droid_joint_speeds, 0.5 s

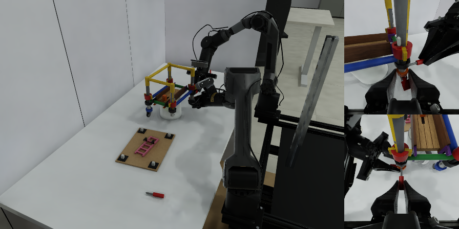R joints -3 100 -58 43 63 -112, 301 -197 80, 1 61 -79, 99 -8 -6, 11. L joints -73 125 -72 -74 -47 45, 296 -131 54, 84 -36 -41, -39 -92 1, 29. Camera -31 842 643, 34 -77 -55, -91 -41 0

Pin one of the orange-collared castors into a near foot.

[0.06, 0.01, -0.01, 0.01, -0.03, 0.05, 1.00, 0.00, 0.00, 0.00, 0.00, 0.00, 0.00, 0.81]
